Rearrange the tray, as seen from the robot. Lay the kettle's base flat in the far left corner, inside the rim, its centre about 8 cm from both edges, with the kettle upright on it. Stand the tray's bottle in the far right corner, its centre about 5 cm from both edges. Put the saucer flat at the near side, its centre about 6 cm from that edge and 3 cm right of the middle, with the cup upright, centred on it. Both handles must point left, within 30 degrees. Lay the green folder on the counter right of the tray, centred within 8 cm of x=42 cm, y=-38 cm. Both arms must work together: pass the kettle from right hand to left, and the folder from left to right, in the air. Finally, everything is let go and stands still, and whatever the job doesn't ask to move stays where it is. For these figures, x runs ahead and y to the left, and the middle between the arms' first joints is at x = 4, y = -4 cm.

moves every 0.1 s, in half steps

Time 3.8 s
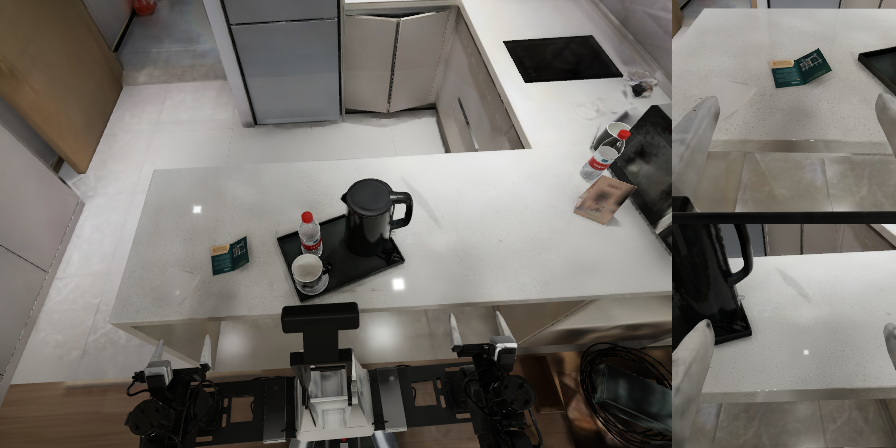C557 R576698315494502600600504506102 L409706304493513599600500507101

L493474512496498506495
L488452525491496514495
L488440539489496515491
L487446545487494515494
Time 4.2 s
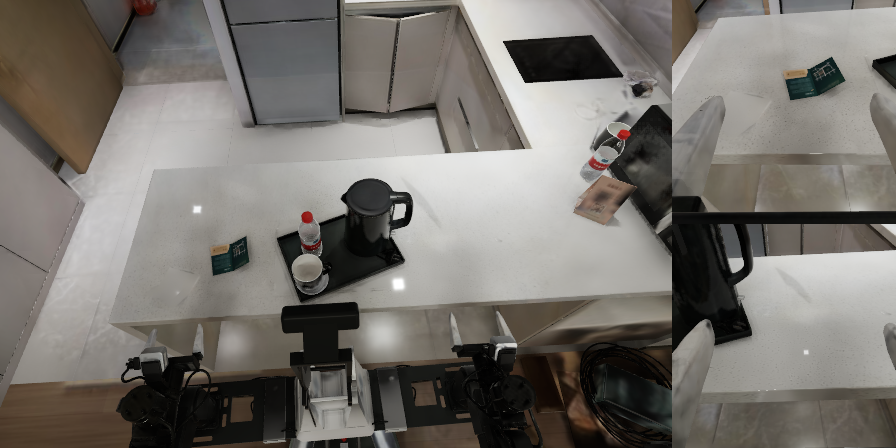C557 R576698315494502600600504506102 L407696309489516598599509510093

L487456551485496515492
L481458557487492513494
L486466563487496513492
L488470565487498513494
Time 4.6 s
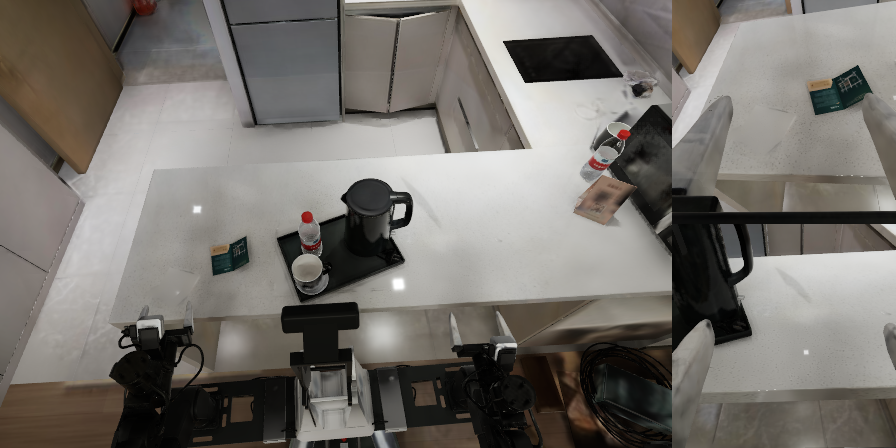C557 R576698315494502600600504506102 L403688320482521596597520514084

L494480570485500513493
L484482571487494511495
L488490573487498511493
L484496573487496511495
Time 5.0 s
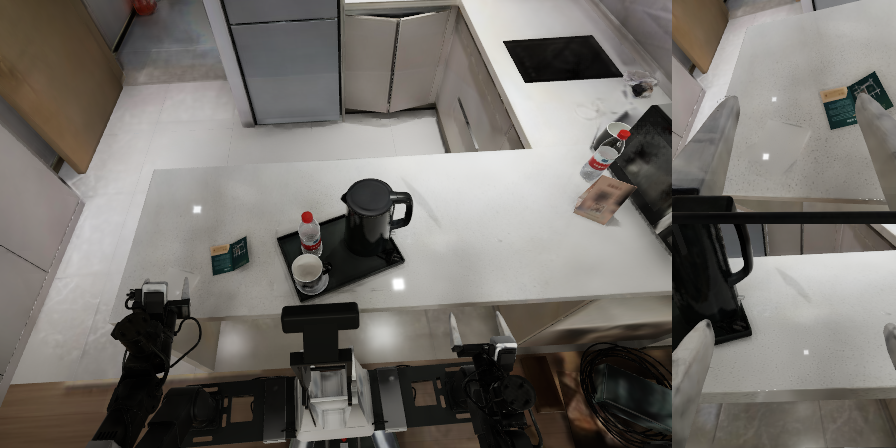C557 R576698315494502600600504506102 L400684333478526594595529514075

L484506571487496511493
L488514571487498511495
L505540556485504513493
L520560541485508515495
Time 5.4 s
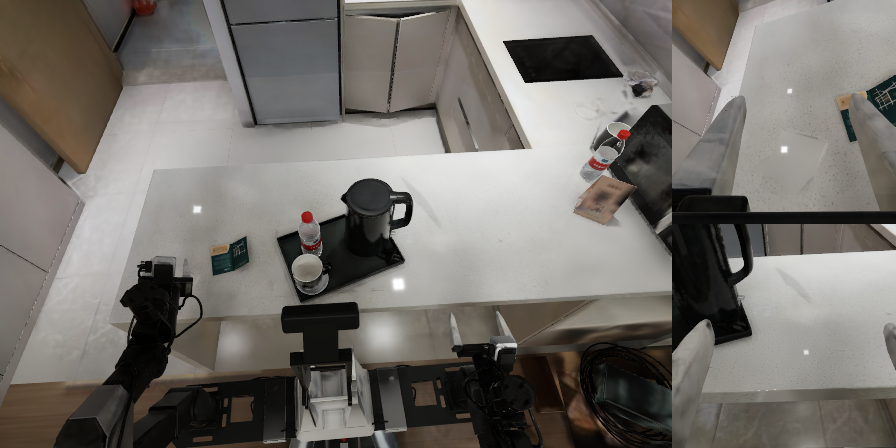C557 R576698315494502600600504506102 L399687345474530592591539513067

L530574530483512515494
L533576526483514513500
L533574526483514513494
L531576526483512515500
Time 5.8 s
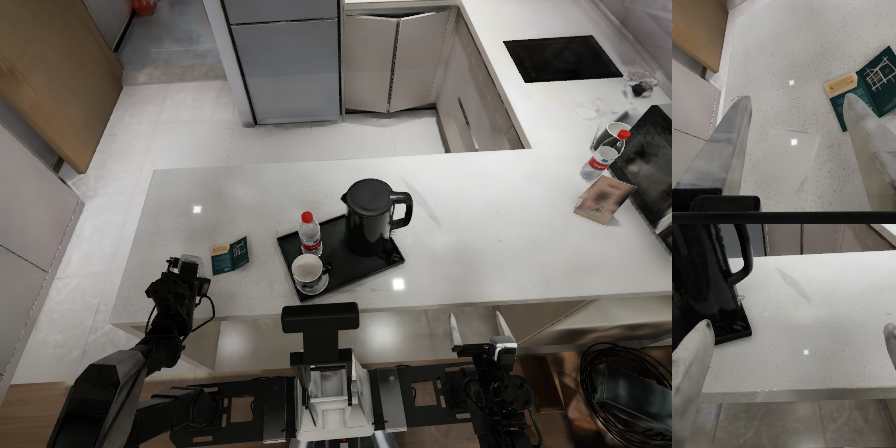C557 R576698315494502600600504506102 L404699351478536591588548502060

L531576524483512515494
L533578524481514515500
L531576524481514515494
L531576524483512515500
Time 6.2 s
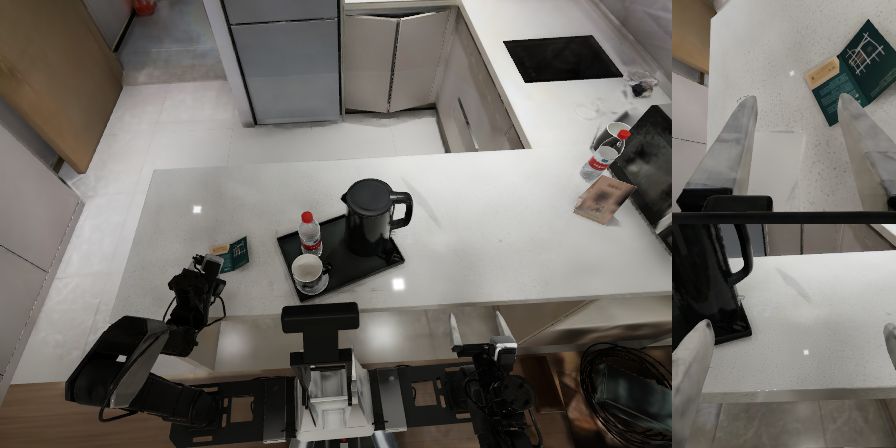C557 R576698315494502600600504506102 L410712356482542589582557490053

L531576522483512515494
L533576522483514515500
L531576522483514515494
L531576522483512515495
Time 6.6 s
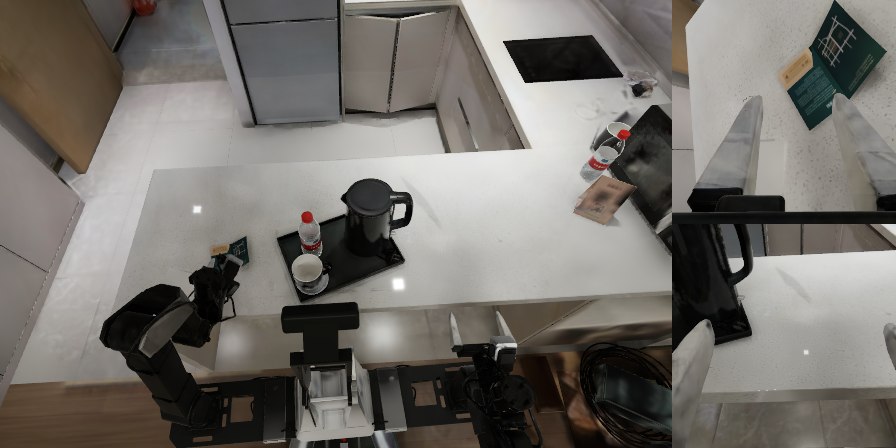C557 R576698315494502600600504506102 L415725361484548586574563478046

L529570520483512515494
L525558520487510511500
L519544515491508510500
L514528509494506506500
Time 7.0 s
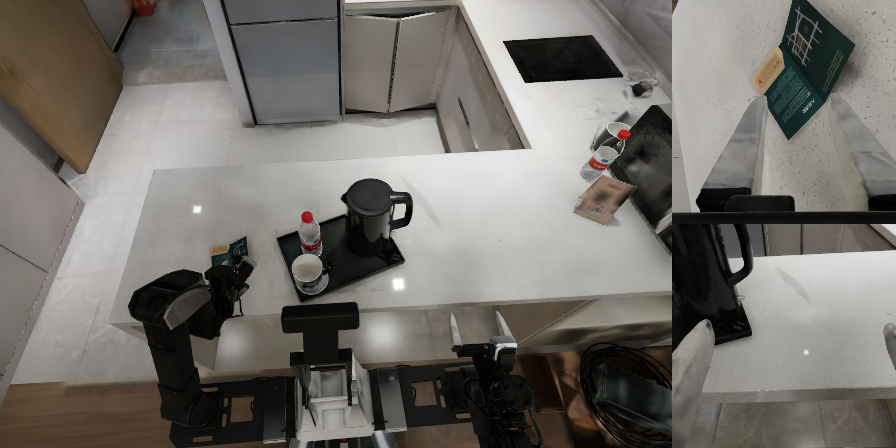C557 R576698315494502600600504506102 L419735364485554583568567469041

L512524507496504504500
L512522509496504506500
L512526507494506506500
L512520505496504504500
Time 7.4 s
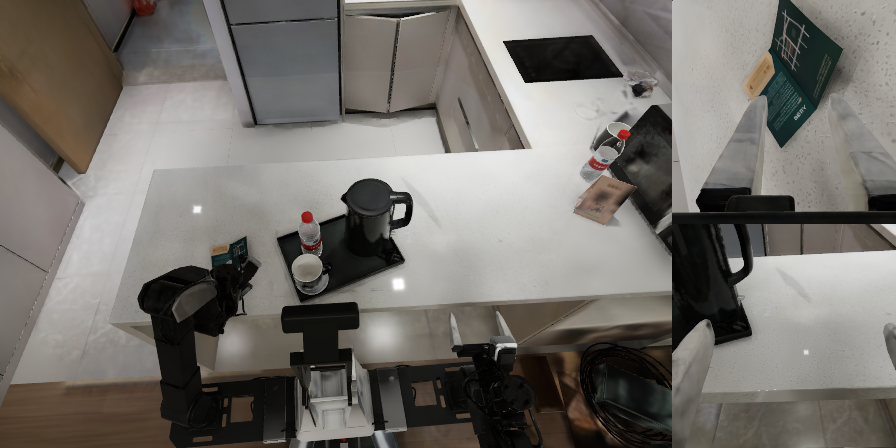C557 R576698315494502600600504506102 L421738366485555582565568466041

L510518503496504504500
L510518505496504504500
L508516504496504504500
L510516505496504504500
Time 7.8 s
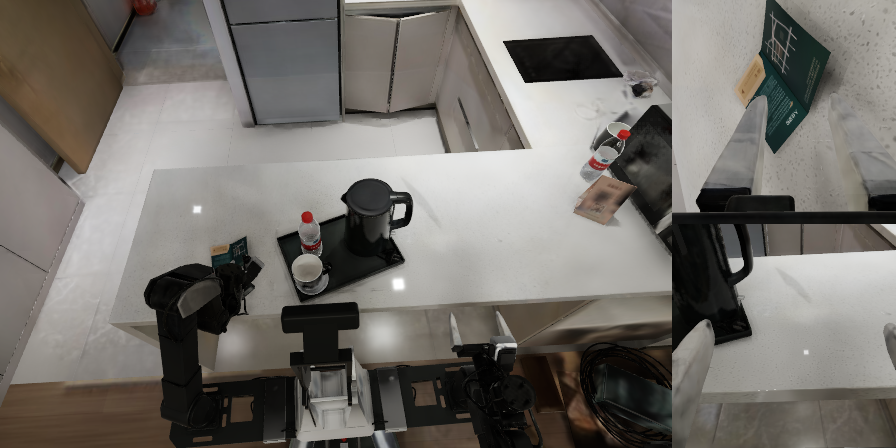C557 R576698315494502600600504506102 L422741367486556582563569464041

L508512502
L504508500
L502506498
L502504498
L502504498
L502504498
hold
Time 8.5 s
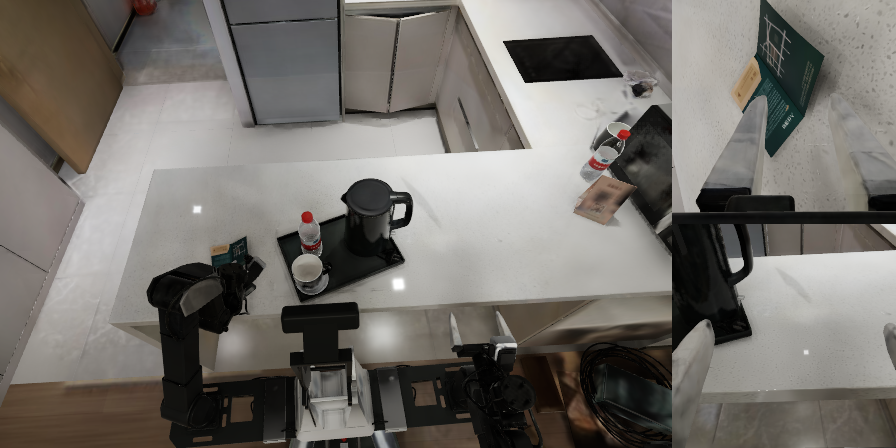C557 R576698315494502600600504506102 L423742367486557581562569463041

hold
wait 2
L497522518
L496544536
L493546546
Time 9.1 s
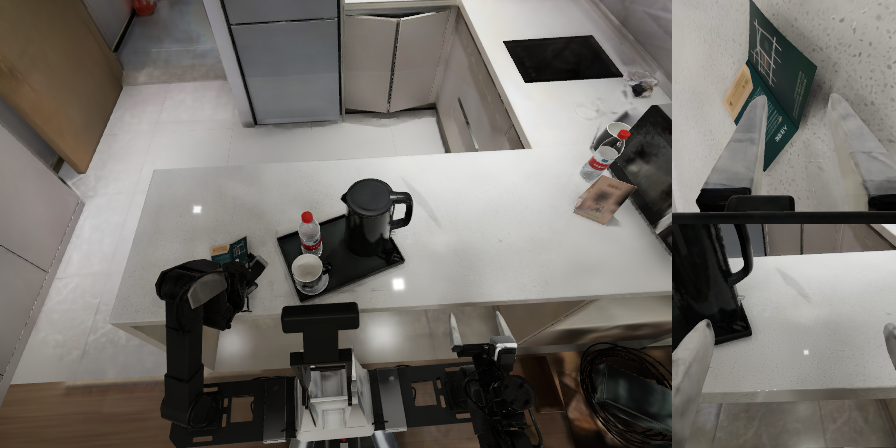C557 R576698315494502600600504506102 L423747371486557581562569462041

L491536544500502500500
L494518538500502498490
L496510530500500498490
L503508516500498500481
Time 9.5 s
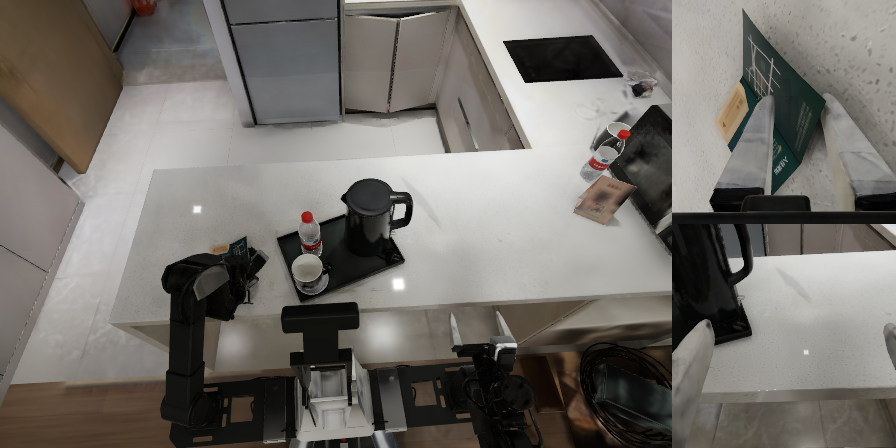C557 R576698315494502600600504506102 L422750378487557581561569461029

L508510504502500500485
L506504504500500500483
L504494508500500498489
L501472510500500498486
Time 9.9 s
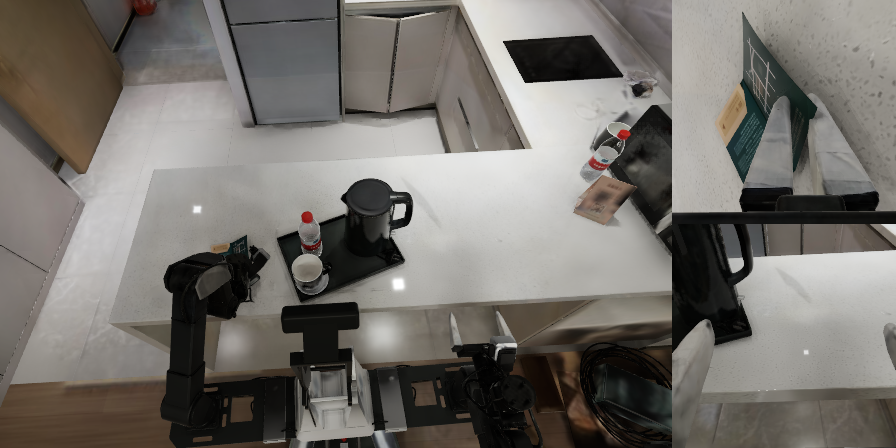C557 R576698315494502600600504506102 L422750379486557581561569462013

L502458508500500498488
L502442504500500498489
L502432500500500498492
L502426496500500498495
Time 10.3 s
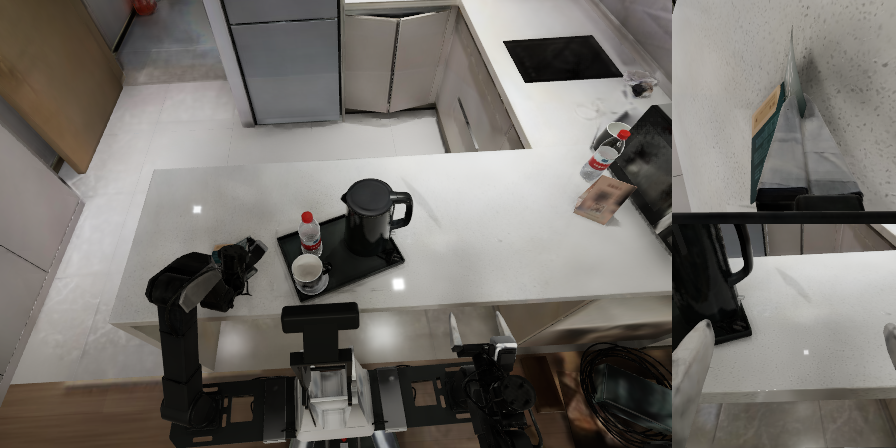C557 R576698315494502600600504506102 L422739380486557581561569462002

L502424496
L502448500
L504470506
L502494502
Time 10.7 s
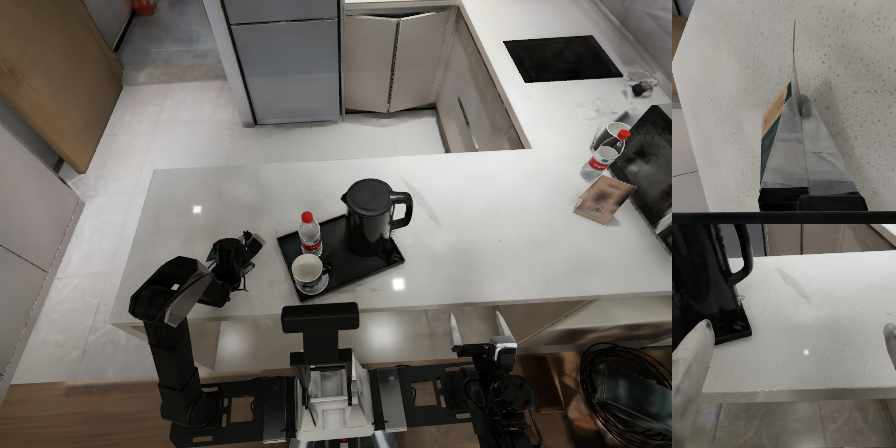C557 R576698315494502600600504506102 L423731380486557581561569462001

hold
hold
hold
R494472508495496510496 L512472499504508500500
R487446517493494520500 L522446497508518504500
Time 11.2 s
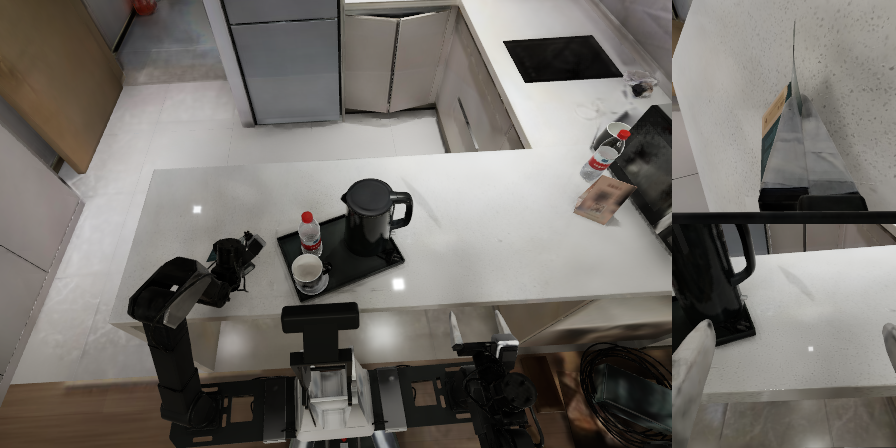C557 R575696316493504600599509507099 L424730379489557582559570460001

R484430527491492523493 L528426500512522505500
R488430533491494523495 L528422500512520505500
R484436539491492521494 L530426498512520505500
R483438545491492521500 L532426496512520505500
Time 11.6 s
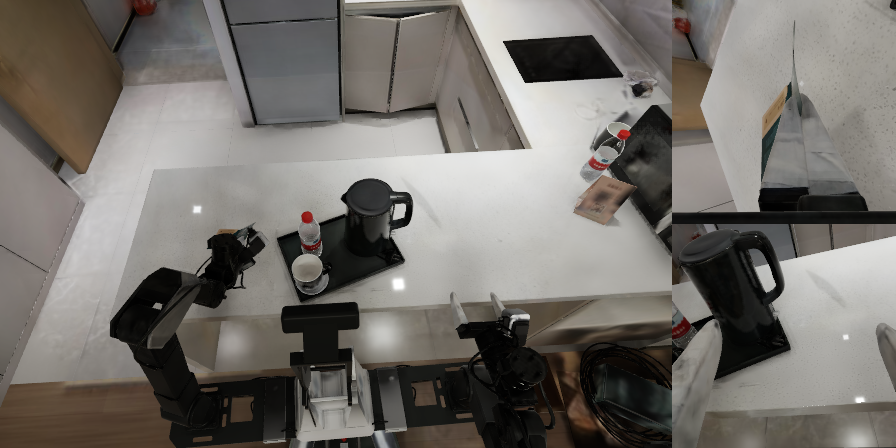C557 R572683323486509599596527511092 L430716378499551586550575456001

R489444551489496521494 L530438494512520505500
R487448553489494521495 L529446492510520503500
R483454557489494521494 L529456490508518502500
R482456561489494521500 L529456488508518502500
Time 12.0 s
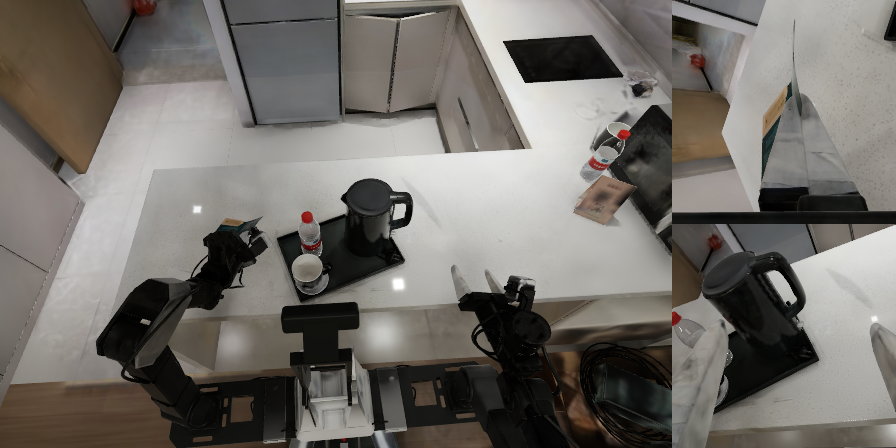C557 R569673333481514597590543511085 L436707377509546588542578454001

R478462565489492521494 L533458486508520502500
R484466569489496521500 L531458486508520502500
R480474569489494521494 L533462484508520502500
R478478569489494521500 L535462482508520500500
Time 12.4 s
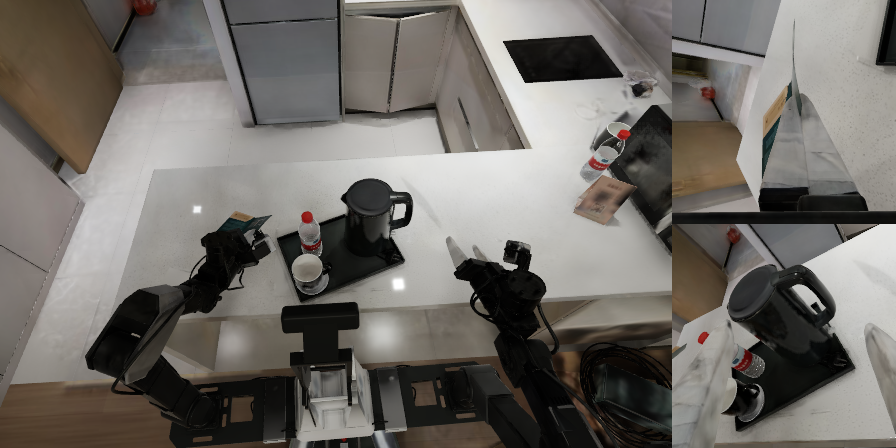C557 R566668346475519595581558509077 L442700374521543588534581452001

R455494543484496525494 L537466478506522500500
R435506518480496529495 L535466478506524502500
R418510499480490529493 L535468478506524502500
R418514495480492529495 L535468478506522500500
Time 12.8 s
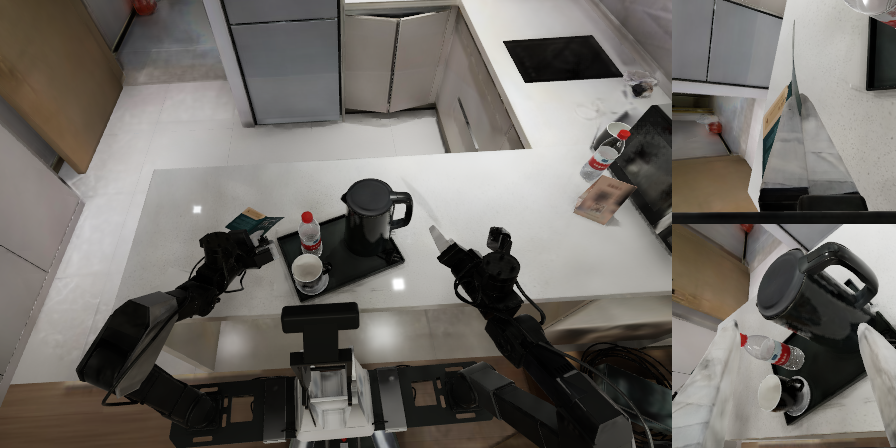C557 R554668350470525592566575502069 L449695369535541584524583450001

R420518495480492529494 L537470476506522500500
R420518493480492529500 L537472476508522500500
R422516495480494531493 L537472476508524500500
R420514495480494531495 L538474474506524502500
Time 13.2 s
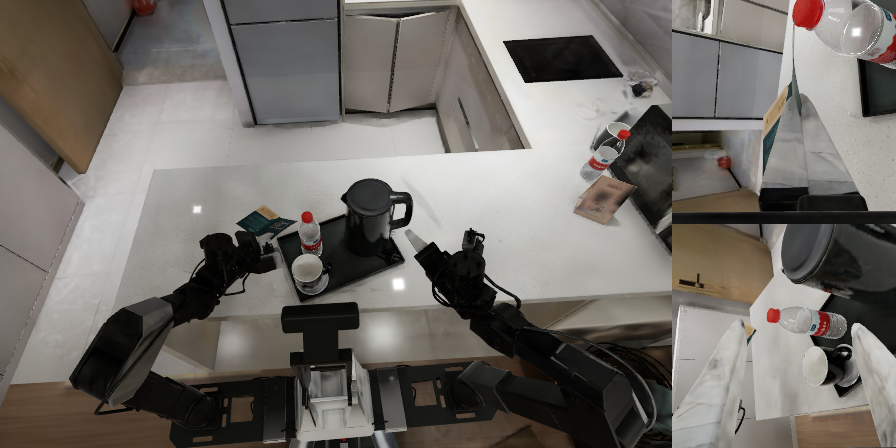C557 R539672349461530587548587491062 L457690364548538579515585450001

R422514495480494531493 L538474474506522502500
R422514495480494531495 L538474474506524500500
R424514496480494531494 L538474474506524500500
R422514495480496531500 L537474476506522500500
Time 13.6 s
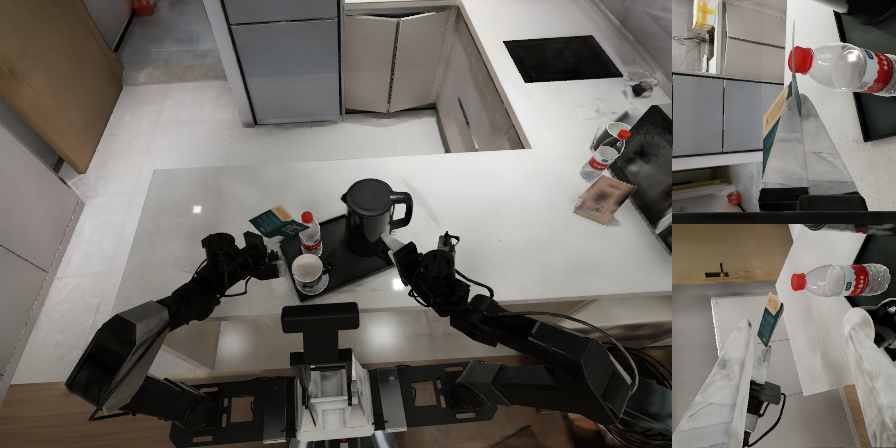C557 R524675348451532581526594478054 L465686359560536571506587451001

R422514497480496531493 L538474474506524500500
R422514495480494531495 L538476474506524500500
R430514496482496527494 L533476476504520500500
R440512496487496521500 L529480480504518500500
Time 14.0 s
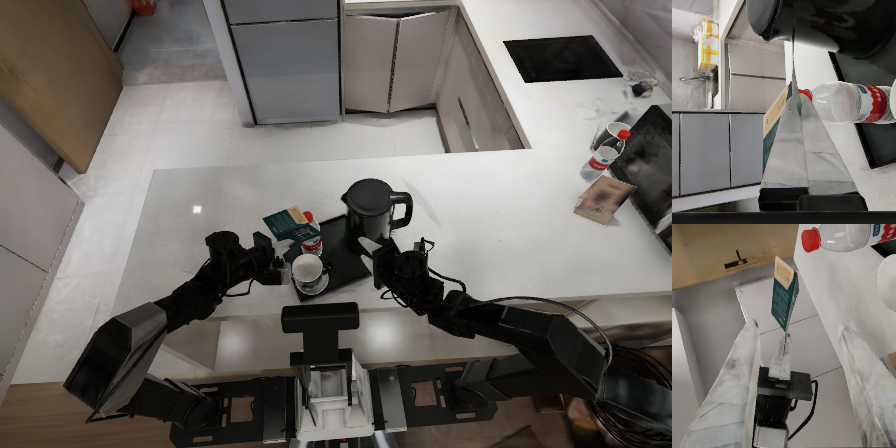C557 R510678348443532576507594465047 L472683355570535562498588453001

R450510497489496517500 L525482483504514500500
R472504498493498512500 L515488491502508500500
R476502497495498510495 L510490493502508500500
R474500496495498512495 L510492493504508500500
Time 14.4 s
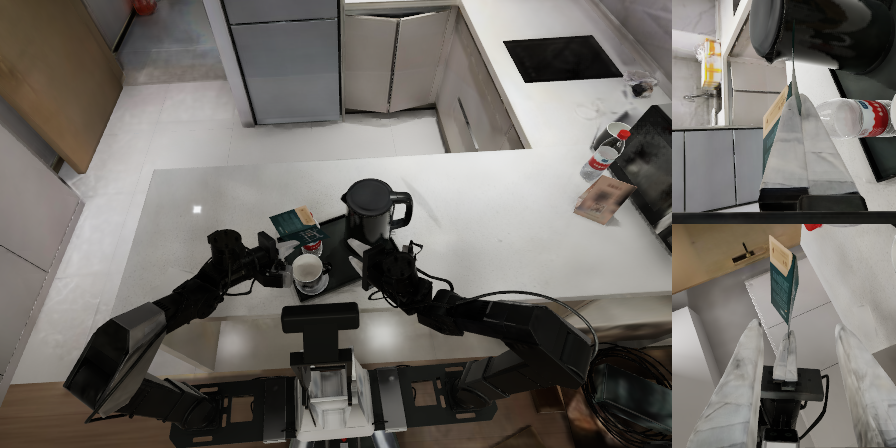C557 R505679347440530574498592461043 L475681352574535558495589454001

R474506498496498508500 L512492493502506500500
R478506499496498506500 L510492493502506500500
R480502499496498508500 L510492493502506500500
R482500499496498508500 L508494494
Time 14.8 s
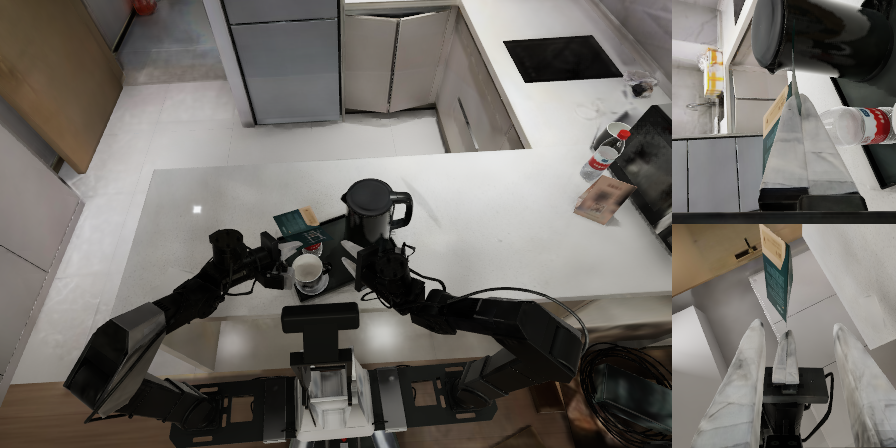C557 R501680347438530572494590458041 L477680351576534556493589455001

R482502497496498508500 L508494494502506500500
R480502497496498508500 L508494494502506500500
R486502497 L504496496
R492500500
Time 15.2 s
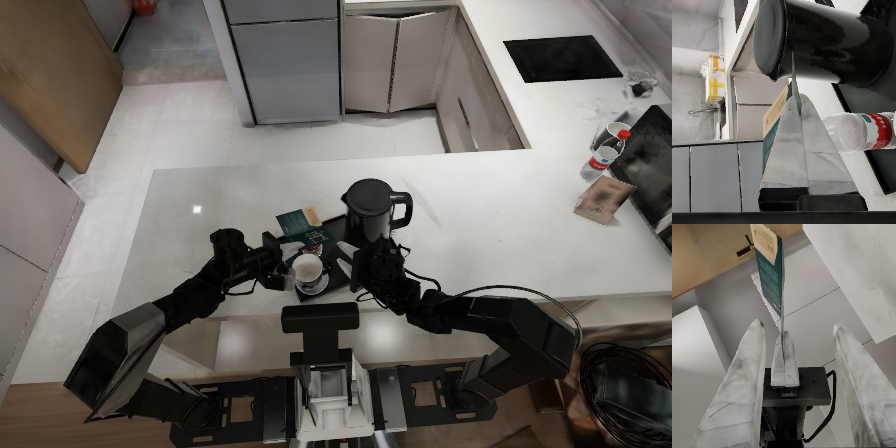C557 R498681347437530571492589455041 L478679350577534554492589456001

R496496500
hold
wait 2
R483504515
R472510528
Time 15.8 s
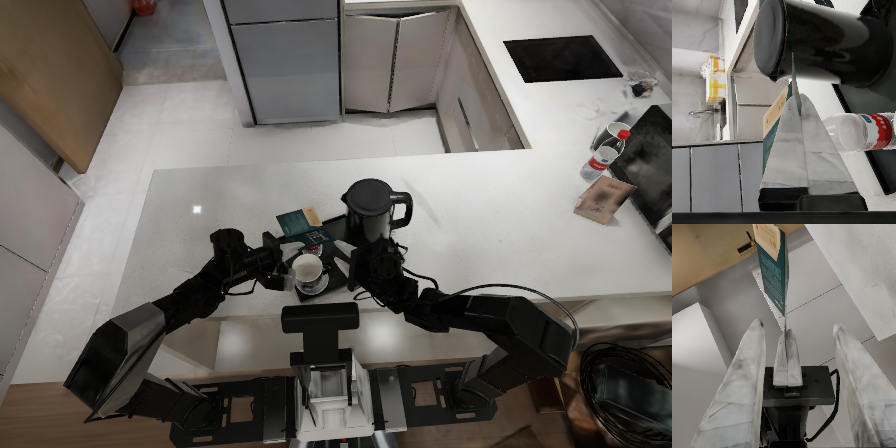C557 R496681348436529571491589455041 L478679350577534554492589456001

R479512525
R483510523
R483504523
R483506523
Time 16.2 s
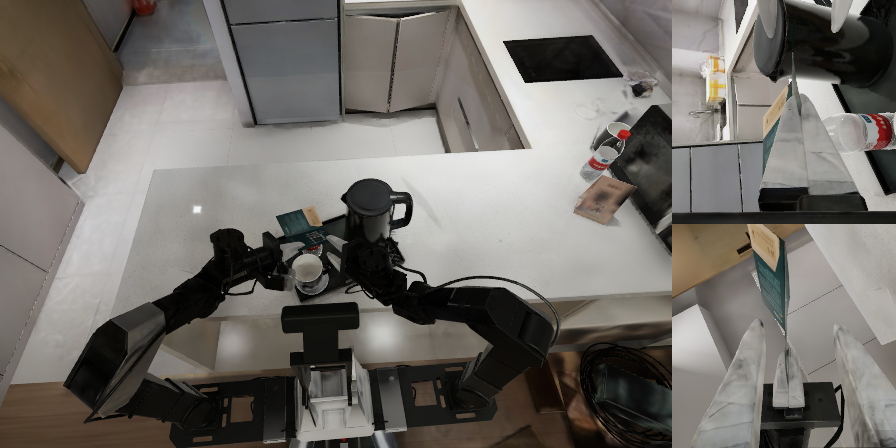C557 R492682352436529571491589455041 L478679350577534554492589456001

R489508515
R491504514
R493502514
R493504514
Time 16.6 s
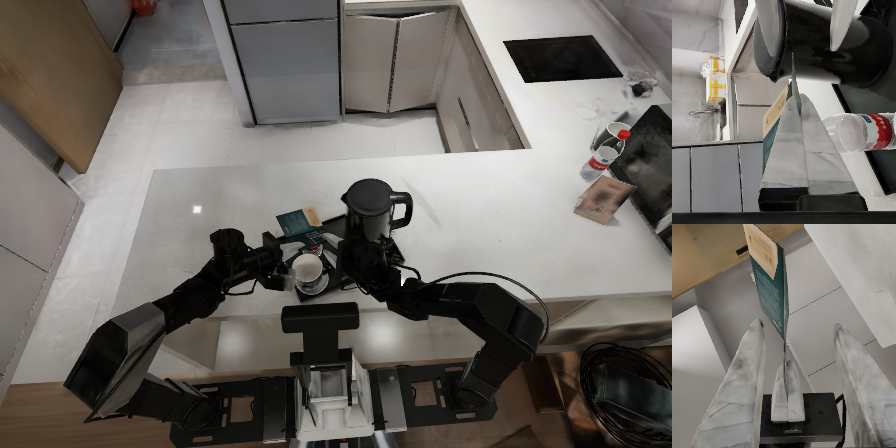C557 R490683355436529571491589455041 L478679350577534554492589456001

R493504514
R491504514
R493504512
R498502508502500498460
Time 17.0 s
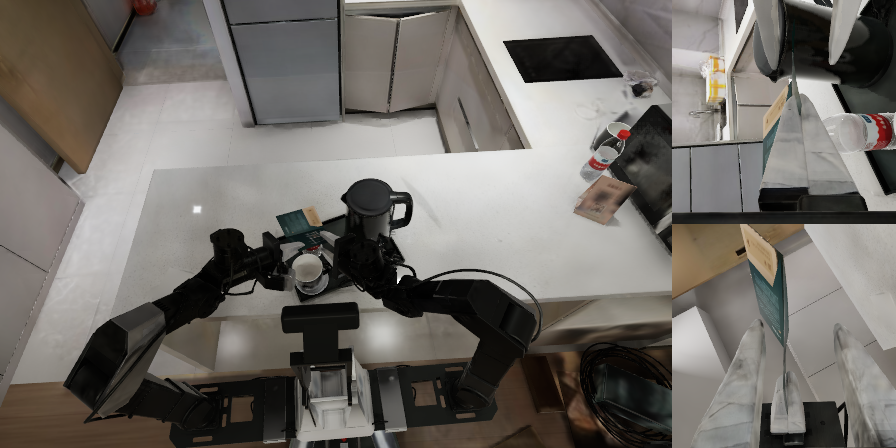C557 R488684357436529571491589455033 L478679350577534554492589456001

R500500504502500498460
R502498502500500500475
R502502500500500498495 L502496502
R502504500 L502496502
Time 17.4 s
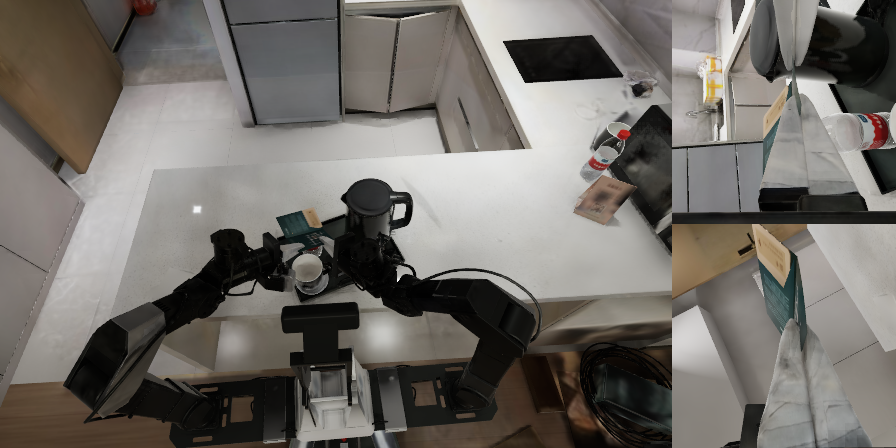C557 R488683357436528571491589456001 L478679350577535554491589455001

R502504500 L502496502
R502504500 L500496502
R500504498 L500496500
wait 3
L500500500500500500530
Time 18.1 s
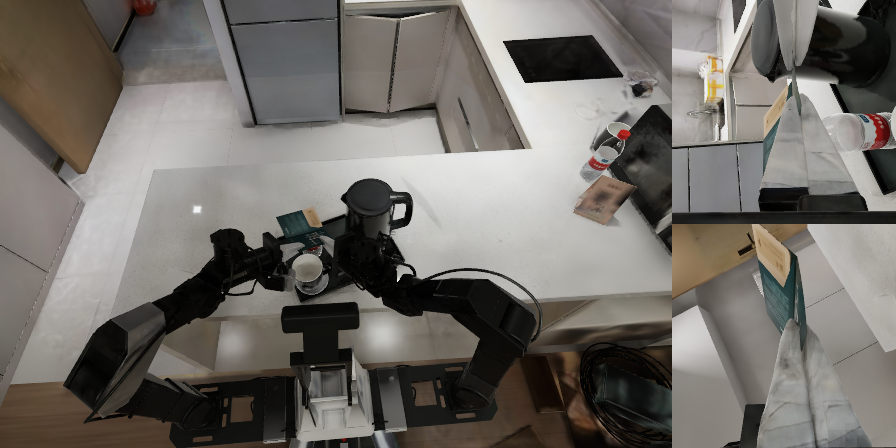C557 R488683357436529571491589456001 L478679350577534554492589456006

L500500500500500500530
L500502500500500502520
R500494502 L498506498
R500496502 L498504500
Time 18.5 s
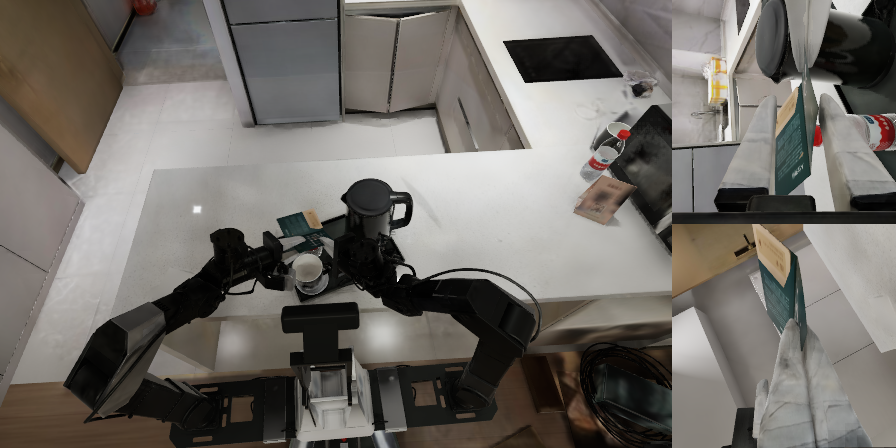C557 R488684357436530571492589455001 L478678350577533554492590457030

R500496502 L498504500
R500496502
R521488481 L477496487496496500500
R540482460 L456490471494494498500
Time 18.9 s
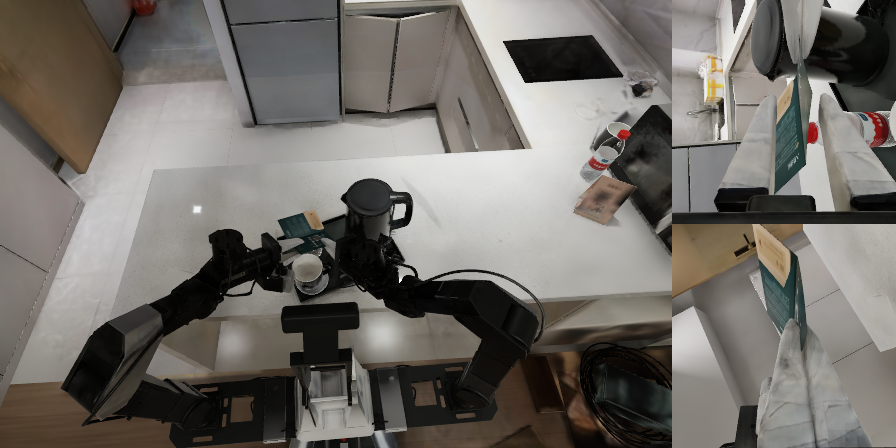C557 R490683355436530571492589456001 L476678349577535554492589455030

R560478461500502500499 L459498478484484493510
R568486474500504498499 L473514490477478489510
R575498490500508496499 L486530499473476490512
R578502501500508494499 L494534502471476490508
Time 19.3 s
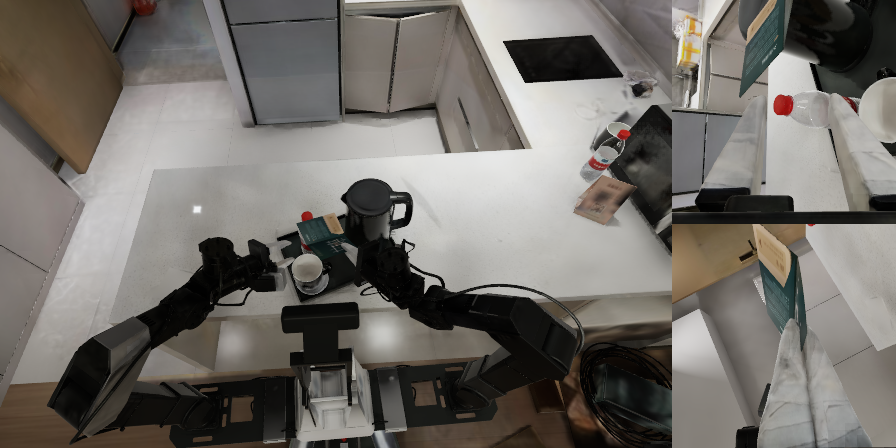C557 R503681351439530573492590457001 L470681347570538560507580441044

R578504505500508494499 L500530502473476490511
R578500507502508494499 L498534502472476492508
R578502505500508494499 L500536502470478492510
R578502505500508496499 L500536504471476490507
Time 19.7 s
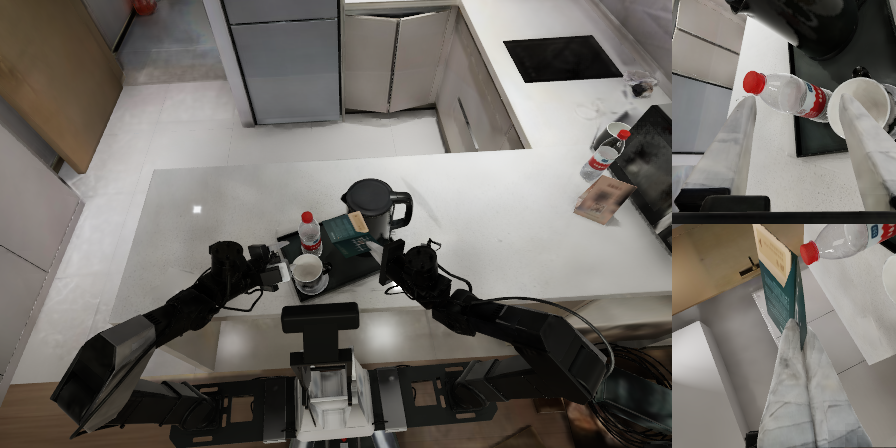C557 R518681352443531576494590458001 L470686348562546564525565429057

R578502507500508496499 L500534504471476490510
R580502507500508494499 L500532504473478490508
R580502507500508494499 L500530506472476492510
R580502505502510496499 L500532506472476492507
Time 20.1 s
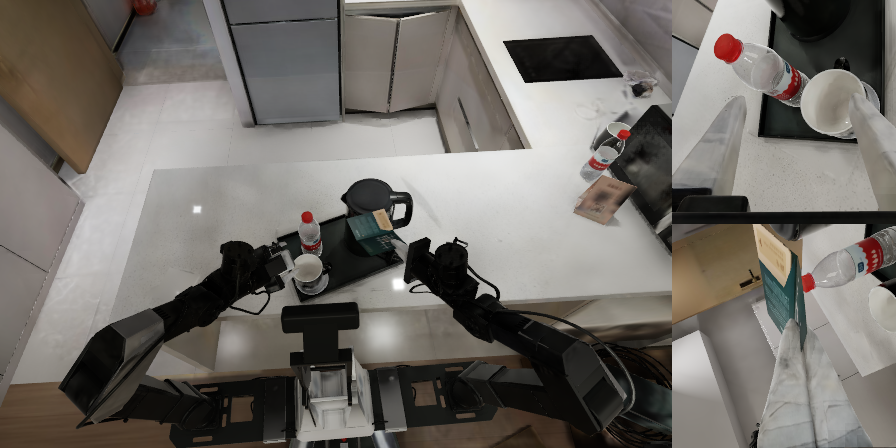C557 R533681353447533578495591459001 L469692349554554564543548424069

R580504507502510496499 L502532504473476490510
R580506507500510494499 L500534506471476490508
R580510509498510494499 L502534506471476490511
R578512509498508494499 L502536508472476492508
